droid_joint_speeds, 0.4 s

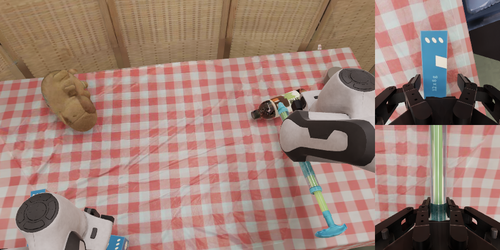R joints -22 2 10 -147 -1 150 -57, 438 -343 119, 0 0 -100, 0 -100 0, 26. L joints -3 -5 4 -175 2 170 61, 287 251 55, 0 0 -100, -96 28 0, 66. Camera 131 19 891, 49 -7 -87, -13 -99 0

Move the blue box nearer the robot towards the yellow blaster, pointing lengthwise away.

[0.00, 0.00, 0.00, 0.00, 0.00, 0.00, 0.00, 1.00, 0.02, 0.09, -0.03, 0.01, -0.01, 0.09, -0.01, 0.70]
